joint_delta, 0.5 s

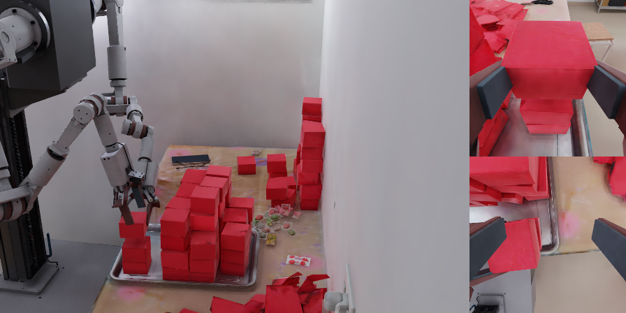R joints 113 -72 -81 -117 21 127 2, 389 -407 208, 25 1 -97, -3 -100 -2, 78. L joints -97 -112 157 -73 -19 36 23, 357 -340 149, 12 -88 -46, -99 -14 0, 58. Camera 886 -1699 990, -17 90 -41, 98 18 0

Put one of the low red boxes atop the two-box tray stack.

L510492483535483478543496
